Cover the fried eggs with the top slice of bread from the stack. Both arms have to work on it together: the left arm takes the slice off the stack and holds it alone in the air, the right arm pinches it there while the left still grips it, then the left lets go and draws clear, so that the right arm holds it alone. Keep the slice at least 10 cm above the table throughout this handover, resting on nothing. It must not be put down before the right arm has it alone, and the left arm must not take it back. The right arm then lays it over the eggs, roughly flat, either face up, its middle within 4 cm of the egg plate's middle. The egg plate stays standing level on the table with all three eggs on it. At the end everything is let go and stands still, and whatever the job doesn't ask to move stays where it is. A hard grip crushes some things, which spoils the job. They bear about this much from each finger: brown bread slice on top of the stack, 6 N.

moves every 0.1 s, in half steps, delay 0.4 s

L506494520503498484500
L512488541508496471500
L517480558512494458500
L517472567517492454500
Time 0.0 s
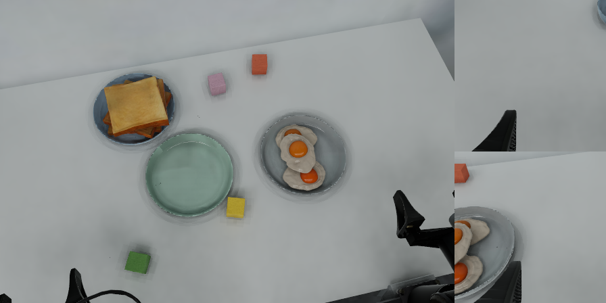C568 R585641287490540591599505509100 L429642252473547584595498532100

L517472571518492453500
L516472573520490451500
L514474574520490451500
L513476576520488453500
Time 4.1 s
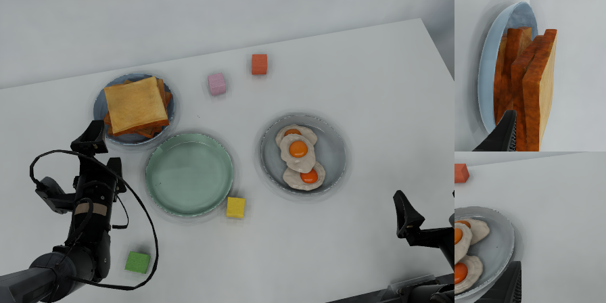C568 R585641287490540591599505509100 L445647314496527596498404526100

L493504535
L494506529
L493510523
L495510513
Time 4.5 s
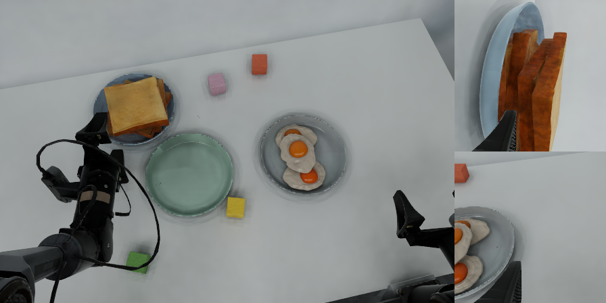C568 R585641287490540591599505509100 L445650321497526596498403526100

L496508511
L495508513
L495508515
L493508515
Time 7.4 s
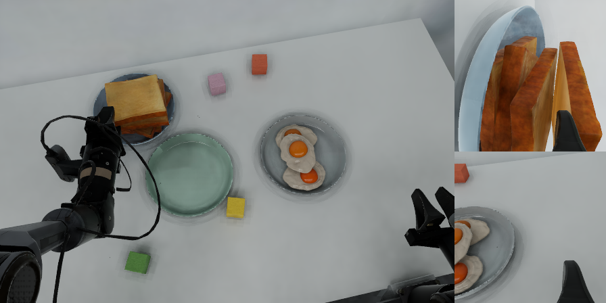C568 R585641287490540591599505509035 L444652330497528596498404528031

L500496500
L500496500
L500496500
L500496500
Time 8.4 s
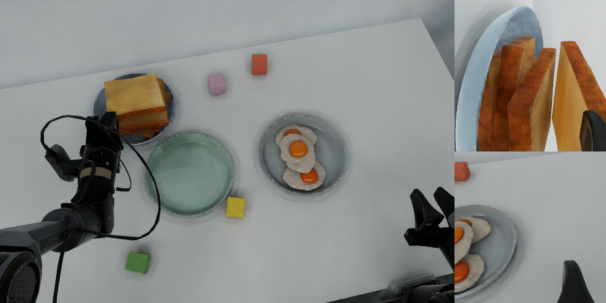C568 R585641287489541591599505509035 L444651330497528596498404527008

R434460534490496551500
R434462536490496551500
R434464536488498549500 L502492498
R434466536488500551500 L502480498
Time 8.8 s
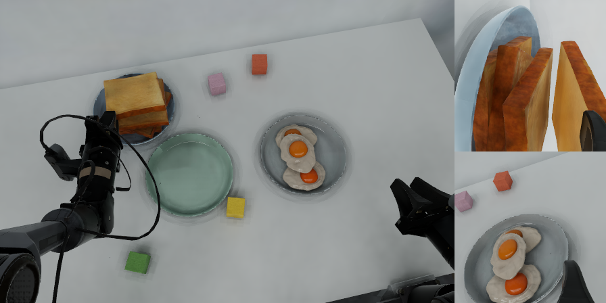C568 R573637291471542586593533515035 L444651330497527596498404527008

R431468537486502550500 L517464495501512496500
R429472537486504550500 L530454492504524493500
R428474535484504550500 L552454486504534489500
R426478534484506550500 L567460479503538486500
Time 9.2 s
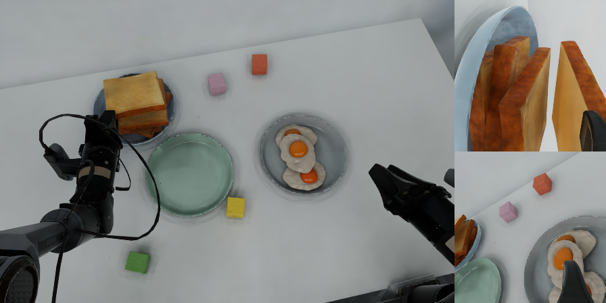C568 R562633296458539582580558514035 L444649330497527596498404527008

R427482528485506546500 L581474473501538486500
R430484525488508542500 L585482470500536488500
R447488520489508535500 L573490474500528490500
R447490518491508533500 L576490474502524490500
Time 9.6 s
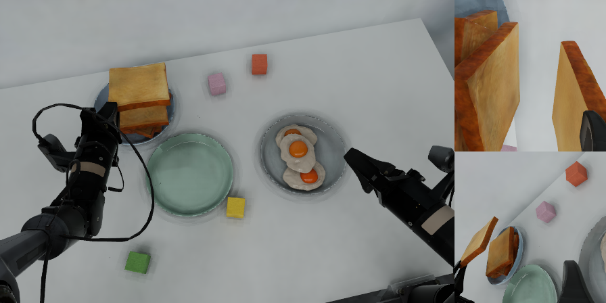C568 R551630300448535578562578506035 L449641330509523597498403523008

R442494515489506535500 L585490474504524491500
R443492511491506533500 L580490475504522491500
R442492507491508533500 L581492473504522491500
R446494504492508531500 L574494474502520492500
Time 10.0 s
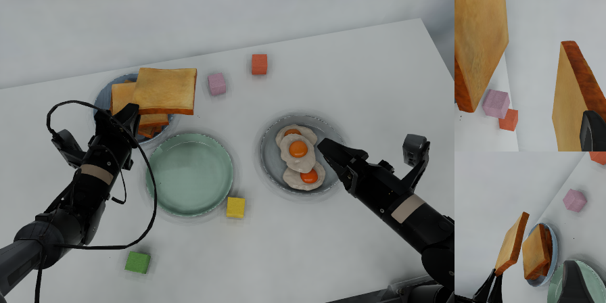C568 R540630304444531576545589496035 L461637326528521594497403523008

R451496502494508529500 L570496475502518492500
R463496503495506524500 L553498480501512494500
R465496499498504520500 L542500484501510494500
R468496498498504518500 L533502486501508496500
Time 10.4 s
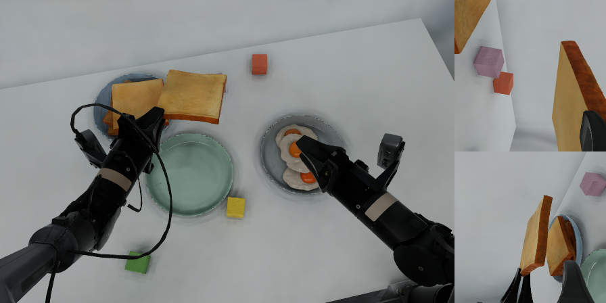C568 R530630304441527576529595489035 L473635323539518590496402521008

R470496496499504516500 L527504489499504496500
R476494497499504514500 L524506491499504496500
R480496498500502512500 L520508492
R482496498500502512500 L518508493
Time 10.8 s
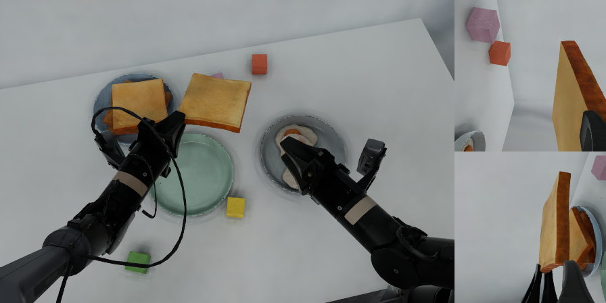C568 R524630304440523577517597484035 L482634320547515587496402520008

R482496498500502512500 L516508493498502498500
R480496498500502512500 L516510493
R484496499500502508500 L513510494498504498500
R491496502 L509510496
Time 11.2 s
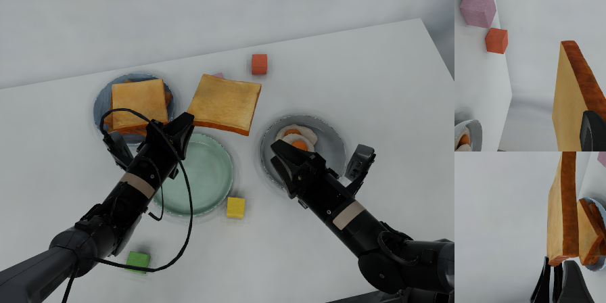C568 R520631303439520577510598482035 L486633319549514586495402519008

R495496503 L505510497
R497496504 L503510496
R497496504 L503510496
R497494504 L503508496
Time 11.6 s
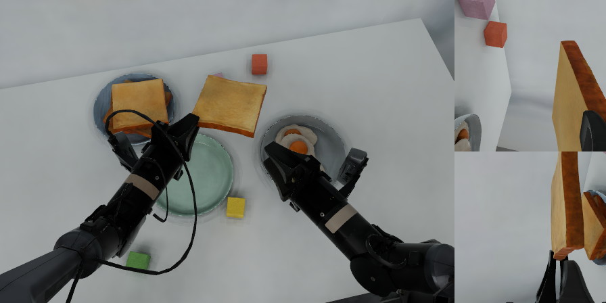C568 R518631302439518577505598481035 L487633319550514586494402519008

R500496502 L503506496
L500504498
L500504498
hold
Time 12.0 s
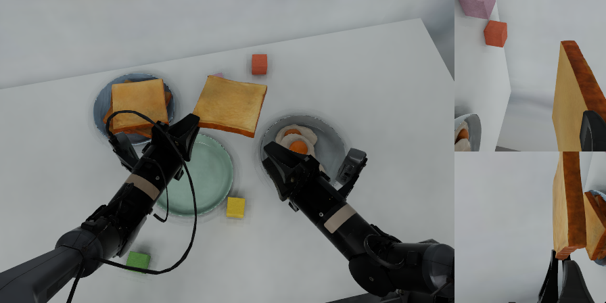C568 R517631302439517577504598481035 L488634319550513586494402519008

hold
hold
hold
R486504518
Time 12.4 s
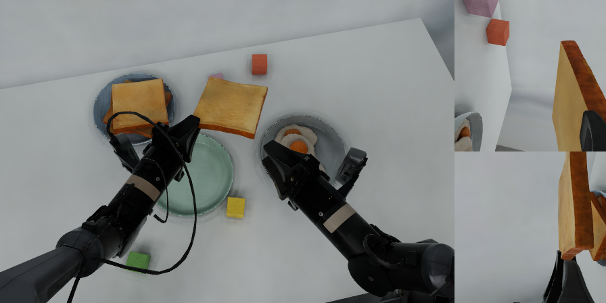C568 R517630302439516578503598482035 L488634318550514585494402520008

R477506534
R475504534
R476506530
R477508524
R479510522494498499500
R482508519
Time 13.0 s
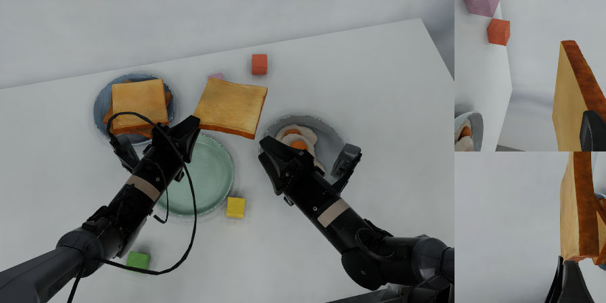C568 R515631305440516578503598483035 L488634318551514585494402520008

R484510517
R489508512
R490508510
R489508512
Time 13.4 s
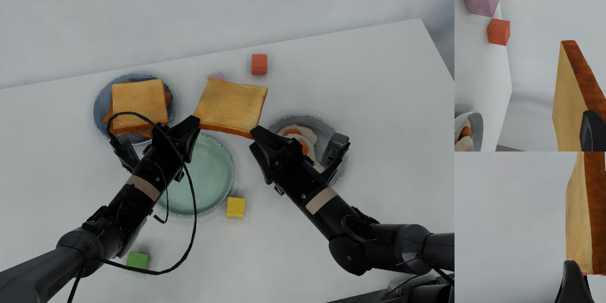C568 R512631310440516578503598482035 L488634318551514585494402520008

R487508514
R490506510
R495504505498498500473
R498504502498498500473
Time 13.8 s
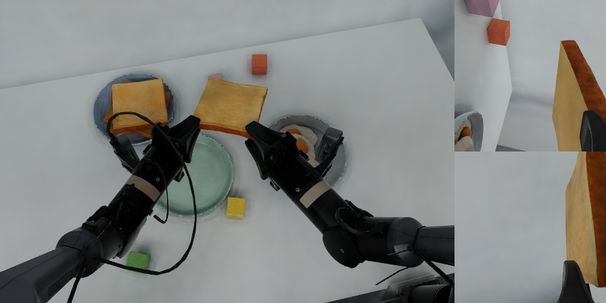C568 R510632312440517578503598482035 L488634318551514585494402520008

R498504500498498498486
R498504500
R498504500
hold
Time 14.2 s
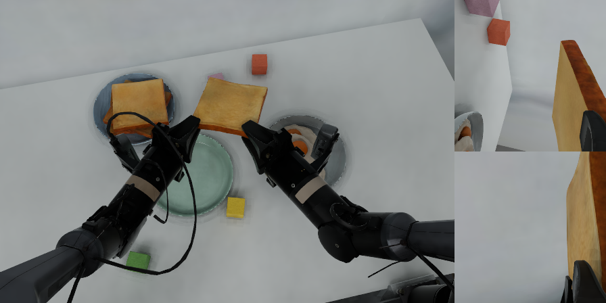C568 R509632313440517578503598482015 L488634318551514585494402520008

hold
hold
hold
hold
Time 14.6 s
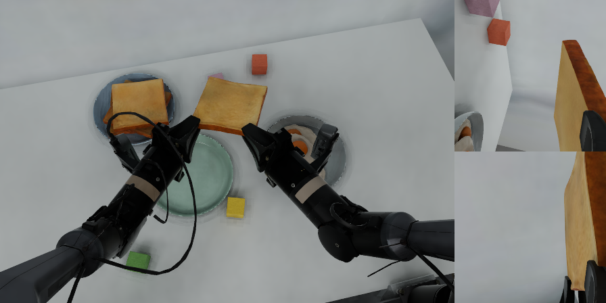C568 R509632313439517578503598481007 L488634318550514585494402520008

hold
hold
L502498500500500500535
L502498500500500500535
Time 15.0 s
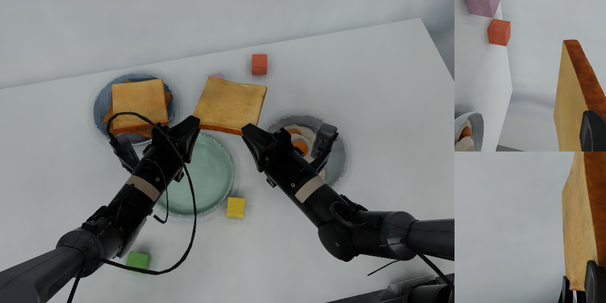C568 R509633314439518577504598481007 L488634318550514585494402520008

L502498500500500500523
hold
hold
hold
hold
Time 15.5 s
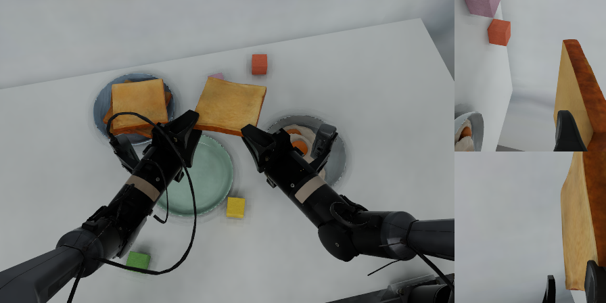C568 R509633313439518577505598481007 L488634318550514585494402520040

L485496475
L472492454
L467492442
L473492460
L478492469
L479490471
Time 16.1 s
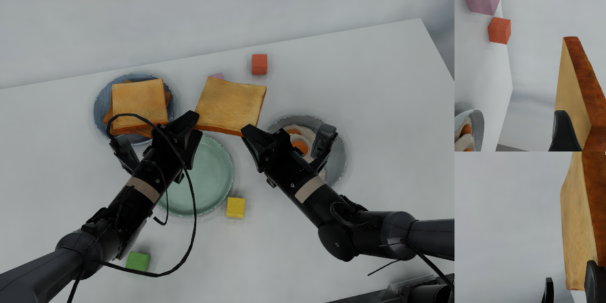C568 R509633313439518577505598481007 L488634317551514585494402520042

L478492469
L481492474
L484494478
L485494481
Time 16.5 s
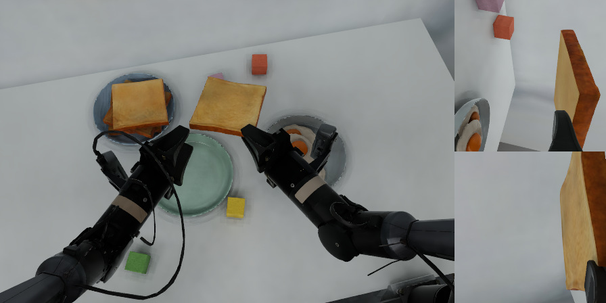C568 R509633313439518577505598481007 L484633309551515585495402520042

L485494483
L485496483
L487496483
L490496488
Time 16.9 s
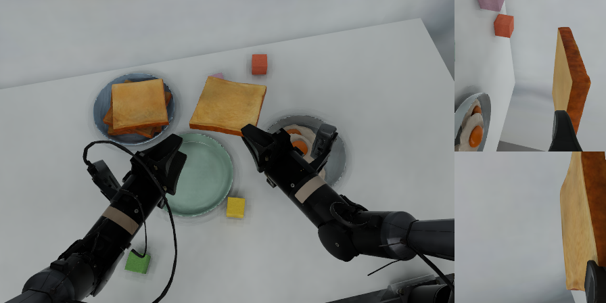C568 R509633313439518577505598481007 L481632305551514585495402520042

L491496492
L493498496
L495500497
L496500497
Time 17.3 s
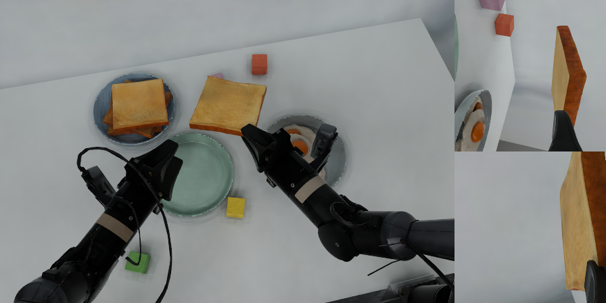C568 R509633313439518577505598481007 L480632303551514585495402520042

L496498497
L496498499
L496498499
hold
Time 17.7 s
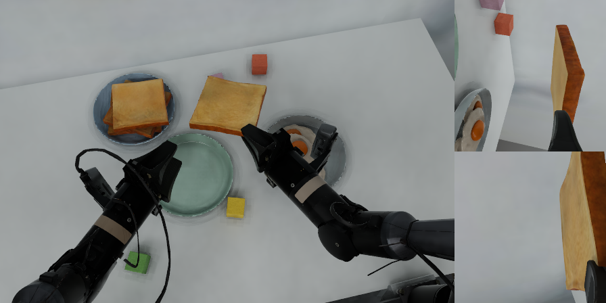C568 R509633313439518577505598481007 L480632302551514585495402519042

hold
hold
hold
R525502497498498498500
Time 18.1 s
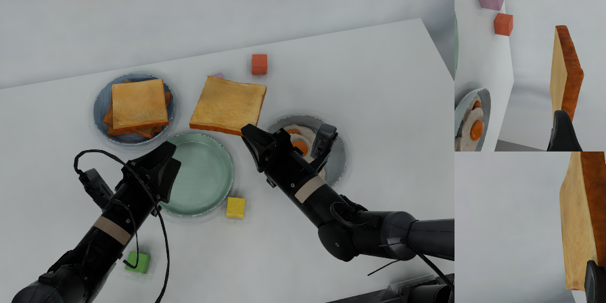C568 R509633313439518577505598481007 L479631302551514585494402520042

R550506494497498495500
R576512489495496493500
R587520485494494489500
R573520484492494488500
R571526483492494488500
R575530482491494486500
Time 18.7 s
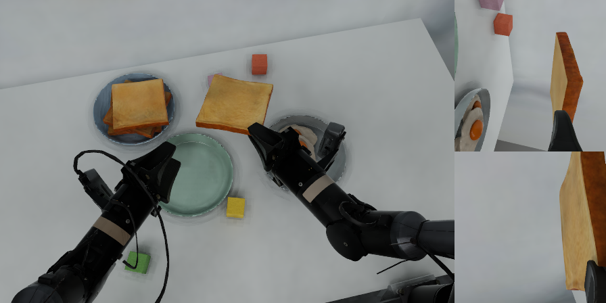C568 R513632314439518577504598481007 L479631302551514585494402520042

R567530483491494486500
R565540480489492484500
R565548480489490482500
R559548481489492484500
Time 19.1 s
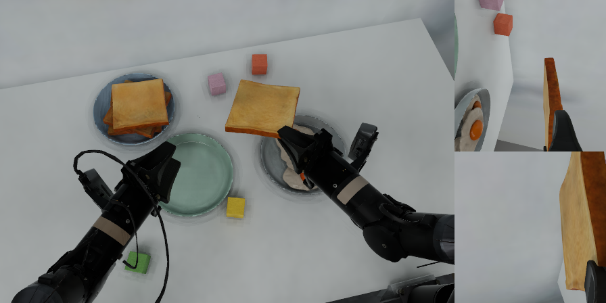C568 R526634312439522576509597479007 L479631302551514585494402519042

R543552480491492486500
R530554483491492486500
R523552486492494488500
R518548489494494491500
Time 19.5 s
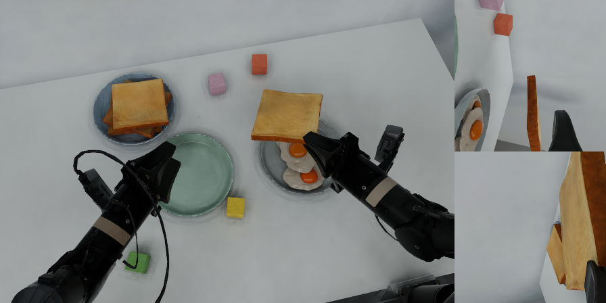C568 R537638311439529574516596475007 L479631302551514585494402519042

R514542489493496493500
R512534490495496493500
R508532489495496493500
R506530489497498493500
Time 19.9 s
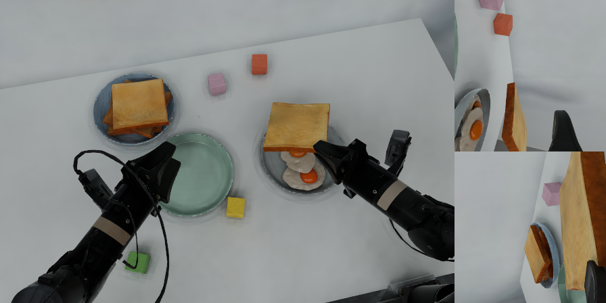C568 R542645310439535571522594472007 L479631302551514585494402519042

R504530489497498495500
R506530491
R505526493
R505520493
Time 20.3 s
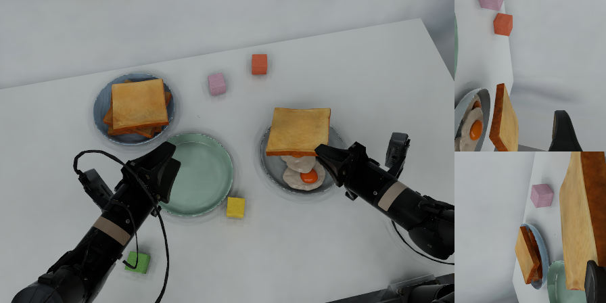C568 R543649310438537569524593471007 L479631302551514585494402519042

R506514491
R506512491
R506512491
R506512491
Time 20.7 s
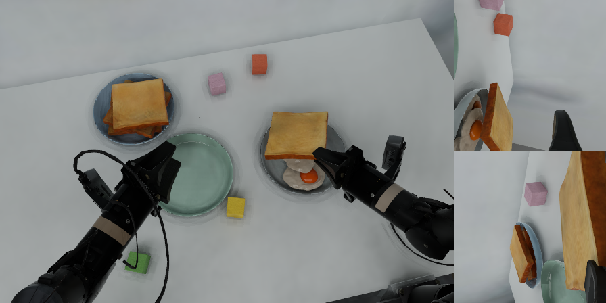C568 R543651310438537569524593472007 L479631302551514585494402519042

R505512493
R505508497
R502504498
hold
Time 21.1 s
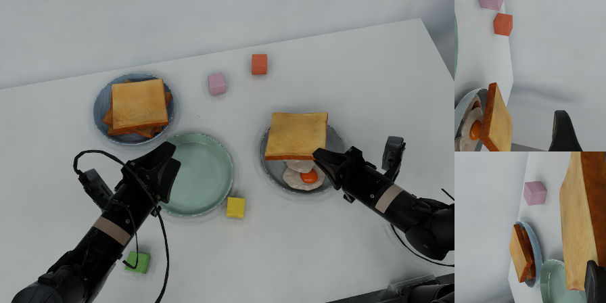C568 R543652309438538569525593472007 L479631302551514585494402519042

hold
hold
R502500500500500500540
R500500500500500500540
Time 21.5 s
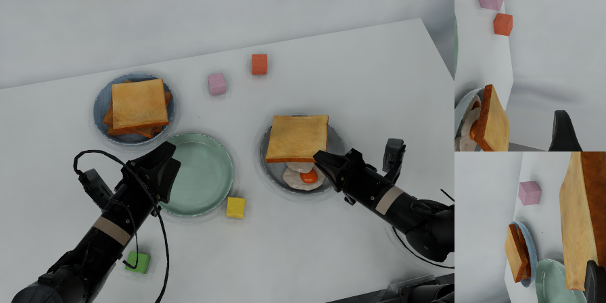C568 R544653308438539568526592471007 L479631302551514585494402519042

R500500500500500500540
R500500500500500500540
R498500500500500500540
R498500500500500500531
R498500500500500500515
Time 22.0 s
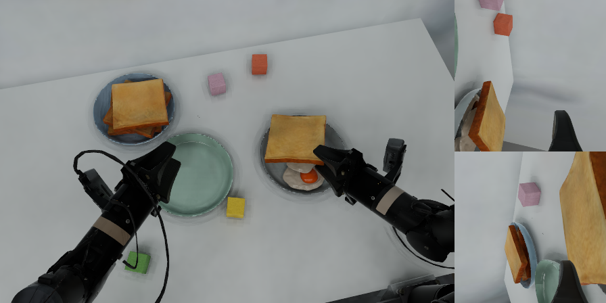C568 R544653309439539568526592470046 L479631302551514585494402519042

R500500500500500500505
hold
hold
hold
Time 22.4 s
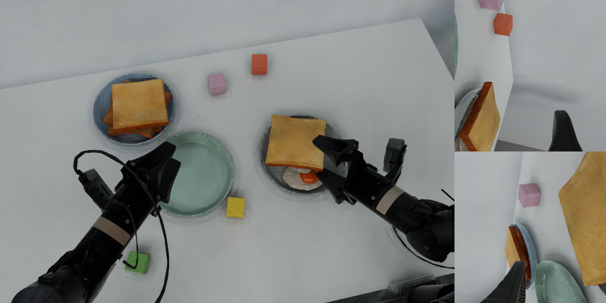C568 R544653309439539569526592470097 L479631302551514585494402519042

R511500484
R524498470
R534486460497500495500
R532472460495498493500
R528474463491496492500
R525466468495498497500
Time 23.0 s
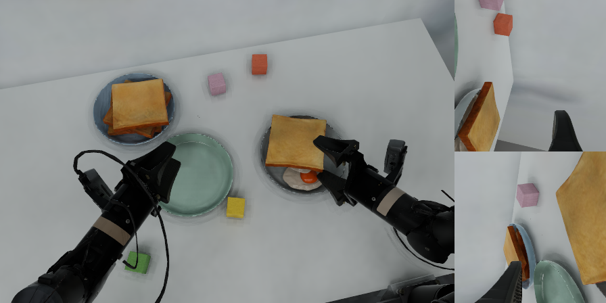C568 R545654307439540569526592469099 L479631302551514585494402519042

R520448473502500502500
R514458482
R508480489
R505496497
